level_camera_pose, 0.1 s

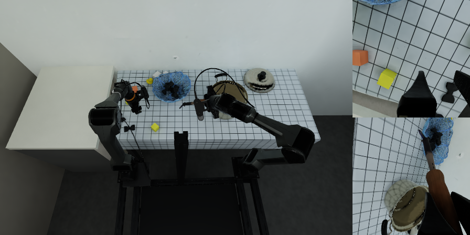R 130 733 458, -18 81 56, -24 -59 77, 30. L -239 911 534, 12 99 10, 36 5 -93, 50. Camera 1008, -2 89 46, 100 2 0
R532683364482581556476441577030 L440728384512599510536505407050

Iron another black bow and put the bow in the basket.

R532683364482581556477441577000 L433730376511599506532503405051
